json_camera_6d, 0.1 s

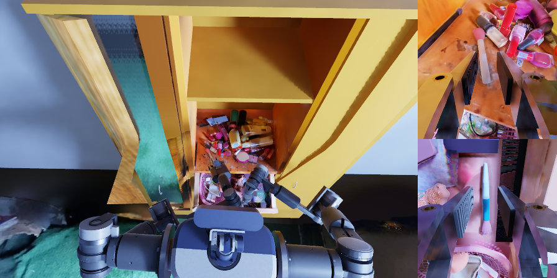R 196 330 1408, 1 40 92, -1 92 -40, 29. L 30 118 1384, -18 -35 92, 95 -29 7, 23. Camera 1254, 1 -56 -83
{"right": {"position": [0.196, 0.330, 1.408], "rotation": [1.000, 0.003, -0.017, -0.009, 0.917, -0.400], "gripper": 0.029}, "left": {"position": [0.030, 0.118, 1.384], "rotation": [-0.246, -0.889, -0.386, 0.953, -0.294, 0.069], "gripper": 0.023}}

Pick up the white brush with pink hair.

{"right": {"position": [0.196, 0.330, 1.408], "rotation": [1.000, 0.002, -0.017, -0.009, 0.917, -0.400], "gripper": 0.030}, "left": {"position": [0.029, 0.119, 1.387], "rotation": [-0.247, -0.889, -0.386, 0.953, -0.294, 0.069], "gripper": 0.028}}
